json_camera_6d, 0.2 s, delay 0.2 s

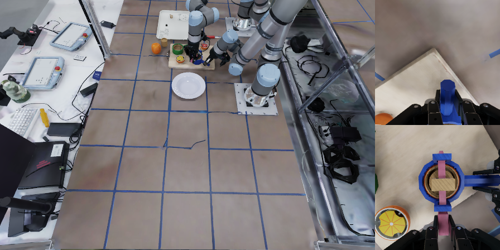R 33 -440 1300, -3 48 88, 81 53 -26, 16. L 129 -433 1334, -38 21 90, -58 70 -41, 21. Camera 1000, 3 -48 -88
{"right": {"position": [0.033, -0.440, 1.300], "rotation": [0.587, -0.703, 0.401, 0.809, 0.527, -0.260], "gripper": 0.016}, "left": {"position": [0.129, -0.433, 1.334], "rotation": [0.716, 0.682, 0.149, -0.584, 0.702, -0.408], "gripper": 0.021}}

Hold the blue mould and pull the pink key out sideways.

{"right": {"position": [0.023, -0.428, 1.294], "rotation": [0.588, -0.720, 0.370, 0.809, 0.528, -0.258], "gripper": 0.000}, "left": {"position": [0.129, -0.434, 1.334], "rotation": [0.716, 0.682, 0.149, -0.584, 0.702, -0.408], "gripper": 0.000}}
